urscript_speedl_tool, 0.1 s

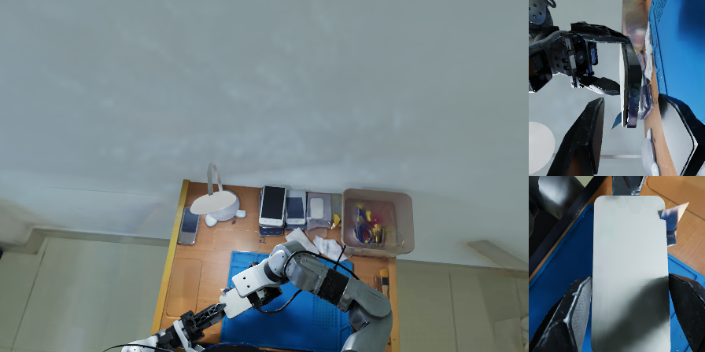R -51 957 167, -50 82 -28, -48 1 88, 56. L -115 965 134, 87 1 50, -1 100 -1, 39. Camera 1044, -2 90 44, 100 2 0

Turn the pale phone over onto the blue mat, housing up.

speedl(in_tool([0.000, 0.000, 0.000, 0.00, 0.00, 0.00]), a=5) # right
rq_move(210) # right
speedl(in_tool([0.000, 0.000, 0.000, 0.00, 0.00, 0.00]), a=5) # left
rq_move(255) # left
